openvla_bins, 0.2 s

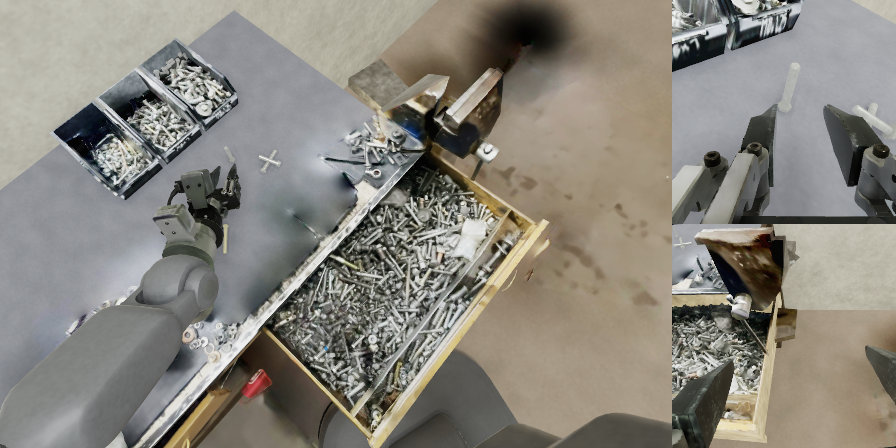R 565 -167 572, -70 -22 68, 53 -80 28, 88. L -222 -112 738, 0 -70 72, 98 -12 -13, 32. Camera 713, 0 -33 -94

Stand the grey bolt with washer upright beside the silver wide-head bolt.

128 128 128 128 128 128 255 134 130 127 110 144 112 103
